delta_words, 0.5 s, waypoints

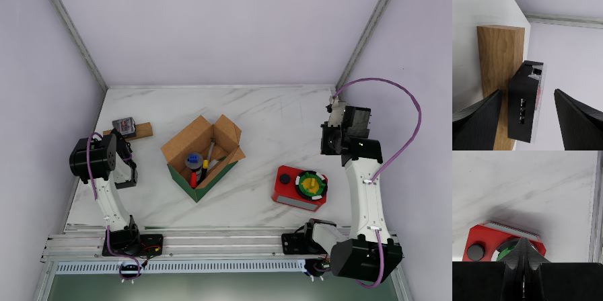R 324 727 458, -1 72 69, 100 0 2, 0. L -446 897 603, -63 22 75, -14 -98 16, 64. Camera 960, 0 86 51, 100 0 0

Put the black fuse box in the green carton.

R right 0 L down 1 tipaway 0 close 40
